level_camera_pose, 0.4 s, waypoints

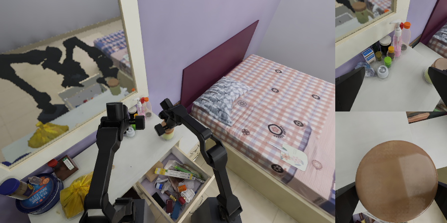R 4 789 530, -17 95 27, 84 0 54, 86. L -197 596 450, -3 64 77, 100 0 4, 86. Camera 885, 0 77 64, 100 0 0
R501697383483595527584500554086 L451649363497564577600500504086

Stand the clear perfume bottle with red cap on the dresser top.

R502697381483595527584499555086 L451649363497564577600501504086
